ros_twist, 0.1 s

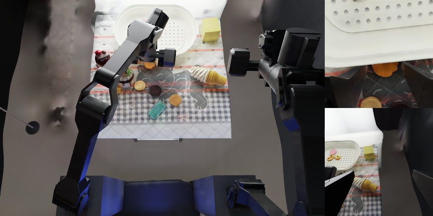R 357 -261 290, 77 -2 -64, -3 -100 0, 86. L 469 33 30, 16 -2 -99, -11 -99 0, 54. Camera 27 -4 862, 31 -1 -95, -1 -100 1

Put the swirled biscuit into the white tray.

right_twist: {linear: {x: 0.000, y: 0.000, z: 0.000}, angular: {x: 0.00, y: 0.00, z: 0.00}}
right_gripper: {position: 0.086}
left_twist: {linear: {x: 0.000, y: 0.001, z: -0.007}, angular: {x: 0.00, y: 0.00, z: 0.00}}
left_gripper: {position: 0.054}
